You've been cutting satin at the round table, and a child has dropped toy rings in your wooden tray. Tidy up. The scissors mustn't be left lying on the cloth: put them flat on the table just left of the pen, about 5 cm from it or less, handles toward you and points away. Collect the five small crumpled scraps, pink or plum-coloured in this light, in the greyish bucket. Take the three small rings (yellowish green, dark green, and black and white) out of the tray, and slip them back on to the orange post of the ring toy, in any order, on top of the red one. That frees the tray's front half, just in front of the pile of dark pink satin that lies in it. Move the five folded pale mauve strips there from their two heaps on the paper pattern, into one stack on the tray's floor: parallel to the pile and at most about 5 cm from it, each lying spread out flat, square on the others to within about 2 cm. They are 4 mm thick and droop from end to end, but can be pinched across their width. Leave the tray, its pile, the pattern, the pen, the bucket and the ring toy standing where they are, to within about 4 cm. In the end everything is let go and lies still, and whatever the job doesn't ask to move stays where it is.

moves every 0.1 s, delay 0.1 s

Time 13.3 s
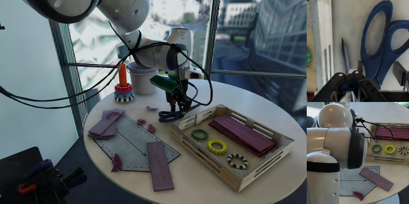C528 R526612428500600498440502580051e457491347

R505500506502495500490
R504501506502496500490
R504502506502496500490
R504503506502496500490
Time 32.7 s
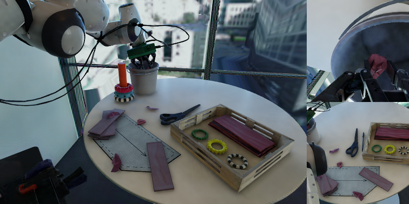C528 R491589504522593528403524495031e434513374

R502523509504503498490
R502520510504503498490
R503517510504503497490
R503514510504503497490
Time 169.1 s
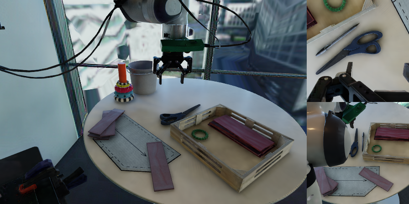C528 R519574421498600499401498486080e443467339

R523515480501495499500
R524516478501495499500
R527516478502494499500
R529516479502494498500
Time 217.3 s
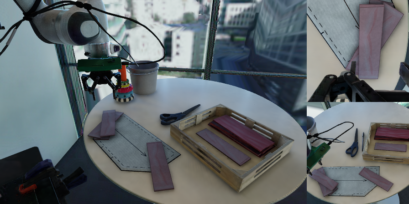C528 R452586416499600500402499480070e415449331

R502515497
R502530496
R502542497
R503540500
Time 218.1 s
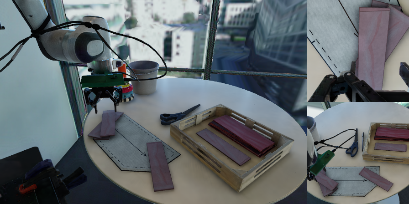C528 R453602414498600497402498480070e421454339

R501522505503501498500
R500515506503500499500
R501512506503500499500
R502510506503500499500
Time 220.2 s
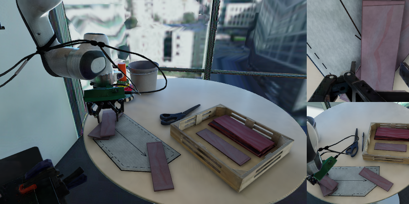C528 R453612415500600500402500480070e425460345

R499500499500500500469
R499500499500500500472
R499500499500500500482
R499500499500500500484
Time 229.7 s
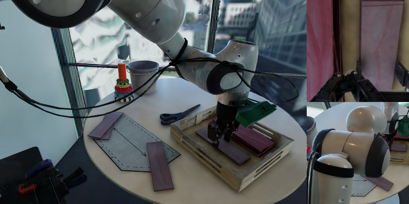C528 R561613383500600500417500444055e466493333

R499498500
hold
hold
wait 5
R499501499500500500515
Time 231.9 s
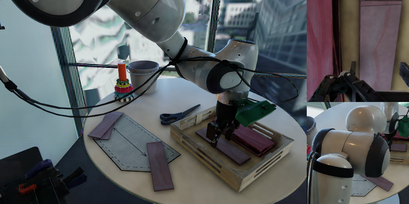C528 R561611383500600500417500444070e465491333

R488448503500504501500
R468444508500509501500
R450446513499514501500
R440459515499516501500
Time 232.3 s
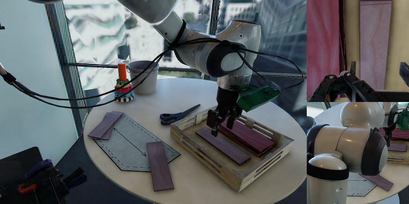C528 R557597385500600502414501448070e460482332

R437472514498516501500
R441481512498515500500
R458489506499513499500
R462492506500513498500
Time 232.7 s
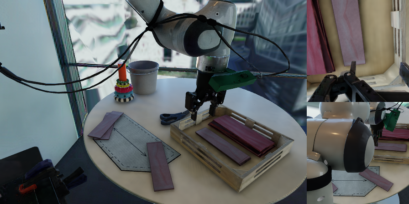C528 R539589390498600500409498459070e451470332

R463494508500514498500
R460493511500514497500
R468494511500512497500
R466493512500512497500
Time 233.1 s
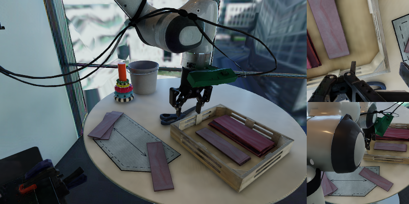C528 R528588392497600499405497468070e444464332

R464493512500513497500
R461494513500514497500
R469495512500512497500
R467495513501512497500
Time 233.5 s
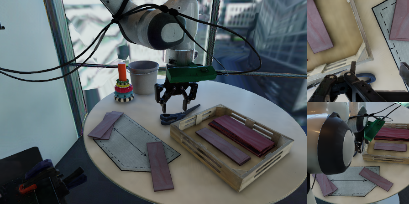C528 R516587395497600499403497477070e438459332

R466495513501513497500
R462496515501514497500
R470496513501512497500
R468496515501512497500
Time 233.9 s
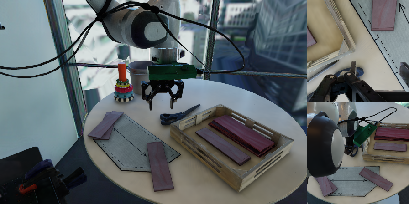C528 R504586398497600499401497487070e432456331

R466496515501513497500
R461497517501514497500
R469497516501512497500
R467497517502512497500
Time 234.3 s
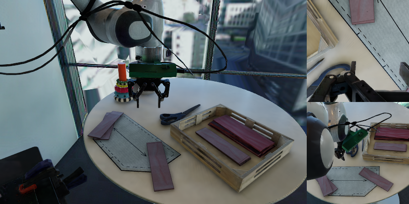C528 R493586401497600498400497497070e427453331

R466497517502513497500
R461498519502514497500
R469498516501511497500
R467498518501511497500
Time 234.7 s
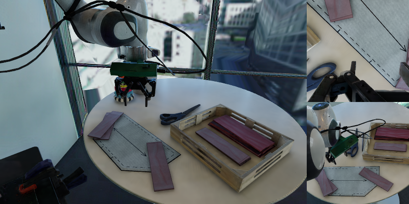C528 R481586404497600498400497507070e422451331

R467498518501512497500
R464498519502513497500
R460499520502514497500
R461499520502513497500
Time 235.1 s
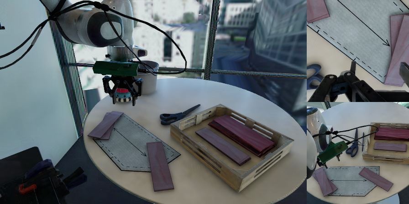C528 R470587407497600498401498517070e418450331

R468498518501512497500
R473498516501510497500
R480498515502508497500
R484498514502506497500
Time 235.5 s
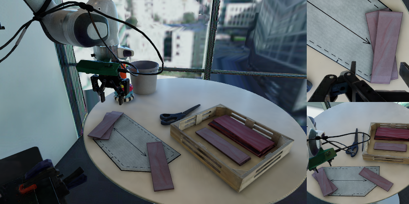C528 R459587410497600498403498525070e415449330

R490498512502505497500
R492498512502504497500
R493498512502504497500
R493498512501504497500
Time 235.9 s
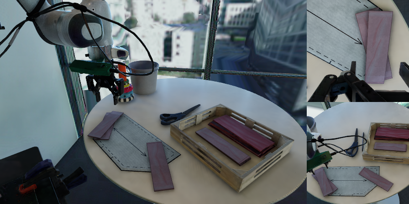C528 R455588411497600499404498528070e414448330

R493498513501503497500
R493498513501503497500
R493498512502503497500
R495498511502503497500
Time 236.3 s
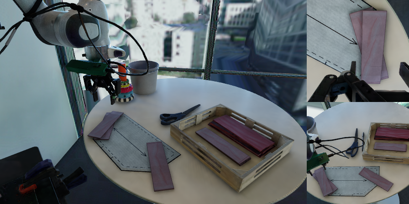C528 R452588412497600498404498529070e413448331

R498497510502503497500
R501497510501502497500
R502496510501502497500
R503497510501502497500
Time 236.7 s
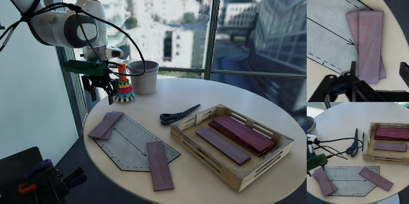C528 R451588412497600499404498530070e413448331

R503497510501502497500
R503497509501501497500
R502498507
R502499506
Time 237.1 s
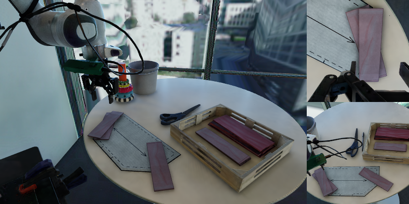C528 R451587414500600499405500531070e412448331

R502499504
R502500502
R502501501
R501502500
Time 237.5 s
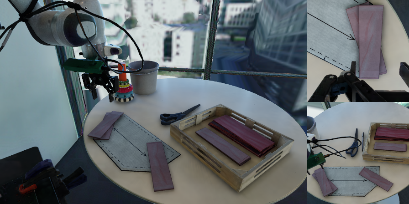C528 R451587415500600500405500531070e412448331

R501502500
R501502500
R501502500
R501502500
R501502500
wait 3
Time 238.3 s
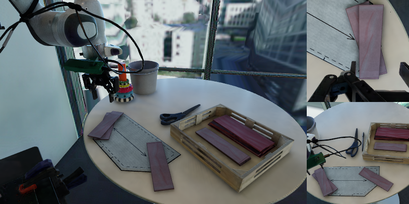C528 R451587415500600500405500531070e413449331

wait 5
R500507497
R500515496
R500530496
R500542497
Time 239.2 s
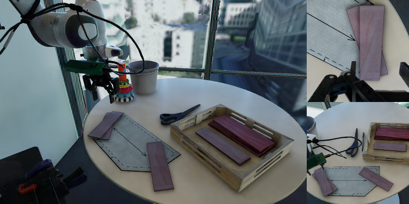C528 R452590414500600498405500531070e414450333

R500540499502499500500
R499540500
R499535501
R499530501
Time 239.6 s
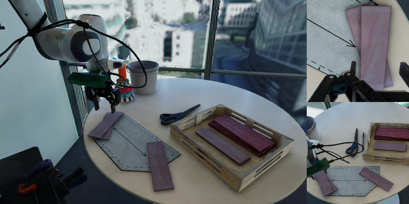C528 R452601413499600498404500529070e418453339

R500526502
R500521503
R500514504
R499511505
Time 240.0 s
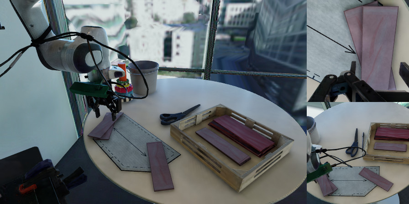C528 R452608413499600498404499529070e421456342

R499510505
R499510505
R499511505
R499512505
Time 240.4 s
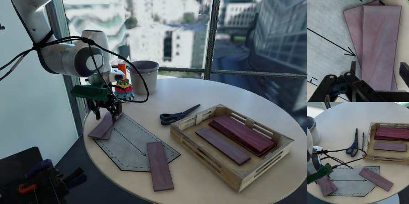C528 R452611413499600498404499529070e422458344

R499511505
R499508506
R499505506
R499502506
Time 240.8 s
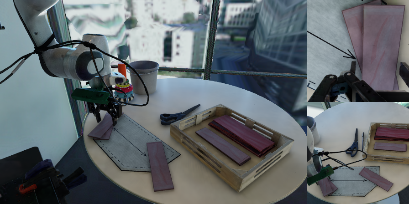C528 R452613413499600498404499529070e423459345

R499501505
R499500505
R499501503
R499501501
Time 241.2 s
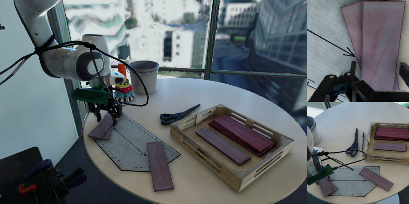C528 R452613414499600500404500529070e423460346

hold
hold
hold
hold
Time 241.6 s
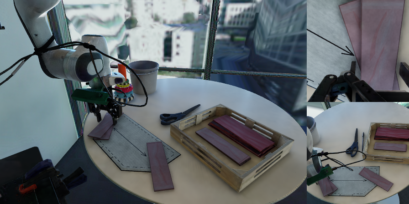C528 R452613414500600500405500530070e423460346

R499499498
R499499499500499500469
R499499499500499500469
R499499499500500500472
R499499499500500500482
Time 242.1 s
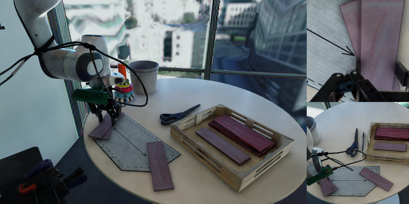C528 R452613414500600500404500530055e423460346

R499499499500500500484
R499499499500500500484
R499499499500500500484
R499499499
R499499499
R499499499
R499499499
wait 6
R500489500
R500479500
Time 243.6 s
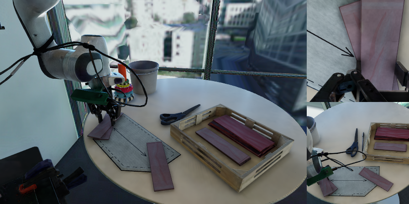C528 R452613414500600500404500529055e422459345

R500459500
R499442498
R504428495498497501490
R509420492499494502490
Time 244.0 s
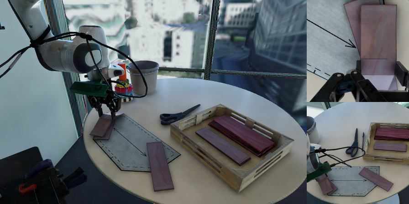C528 R453601415502600501405502530055e418454339

R524424485499489502490
R537431481499486503490
R543448480499485503490
R544463483499486503490
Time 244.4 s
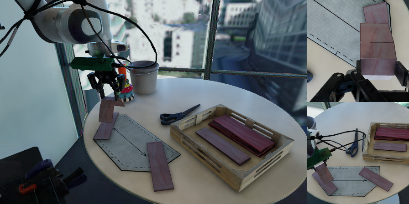C528 R462580411503600501402503520055e412447327

R543473488499487504490
R531484494499490504490
R533487495499490504490
R536488495499489504490
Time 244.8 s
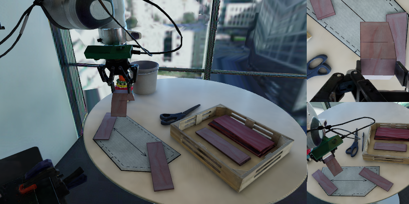C528 R474573406503600500401503511055e412446323

R542487494500488504490
R536490496500490504490
R539493496500490504490
R540496496500489504490
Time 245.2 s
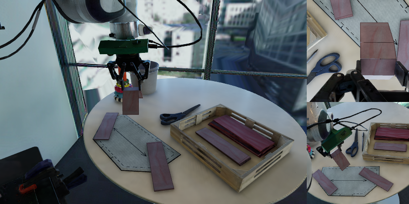C528 R484569402504600500400504503055e414446322

R545496496500488505490
R538498498500490505490
R541498498500490505490
R543499498500489504490
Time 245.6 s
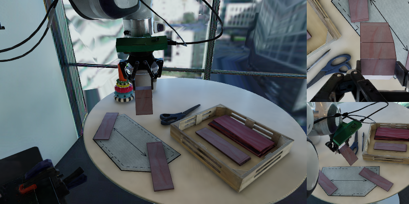C528 R495567399503600500400503495055e418447323

R548499496500488504490
R540500498500490504490
R542501497500490504490
R544502497500489505490
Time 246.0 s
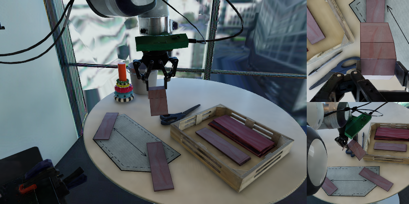C528 R506566396504600500401504487055e423449324

R549502495500488505490
R542502497500490504490
R544504497501490504490
R545506497501489504490
